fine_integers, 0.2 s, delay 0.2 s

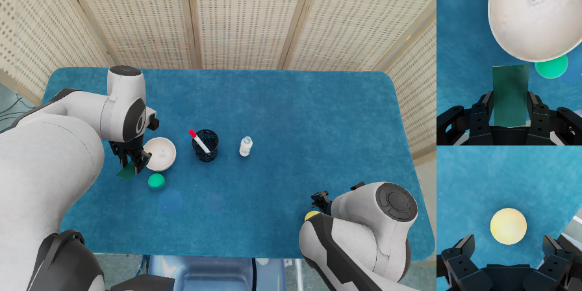R 350 -285 104, -1 0 -100, -80 -59 1, 85. L 428 314 112, -45 14 -88, -31 -95 1, 41. Camera 244 6 876, 35 6 -93, 14 -99 -1
34988,-28490,10428,27974,-14126,-90,8490,42766,31425,11179,-29455,4742,7329,4111

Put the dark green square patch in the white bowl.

34980,-28482,10416,27975,-14125,-87,8500,46947,26342,10041,-29345,3349,8748,85
